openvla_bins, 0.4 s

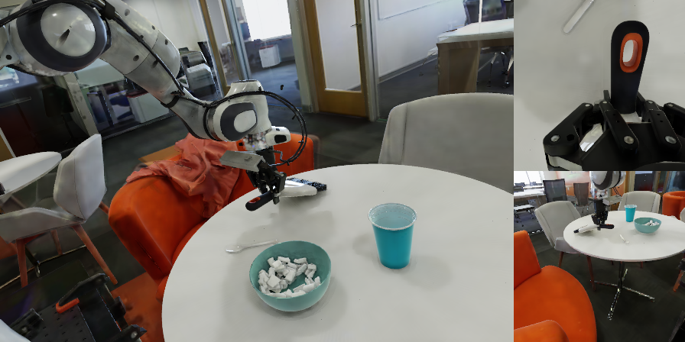R 41 80 968, 20 89 40, -72 -14 68, 37. Camera 535, -22 -89 -40

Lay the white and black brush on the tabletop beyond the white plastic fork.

132 145 136 128 128 128 1
